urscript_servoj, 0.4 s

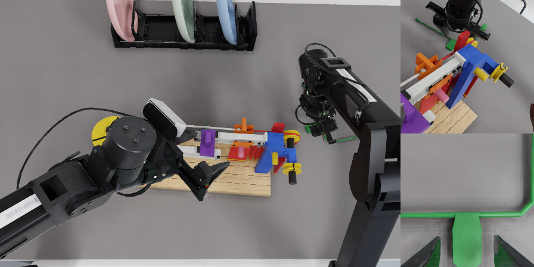R joints 3 118 89 -55 14 81, 409 -326 31, 6 -29 -95, -98 -21 0, 37. L joints -52 72 63 -19 10 -14, 233 -29 270, 40 -78 -48, -76 -58 31, 85. Camera -5 9 853, 42 -4 -91, 0 -100 4
servoj([0.0437, 2.0564, 1.5611, -0.9666, 0.2456, 1.4174]) # right
rq_move(146) # right
servoj([-0.9075, 1.2499, 1.1025, -0.3338, 0.1831, -0.2405]) # left
rq_move(2) # left

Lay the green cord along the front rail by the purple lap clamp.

servoj([0.0333, 2.0720, 1.5274, -0.9090, 0.2438, 1.3914]) # right
rq_move(0) # left
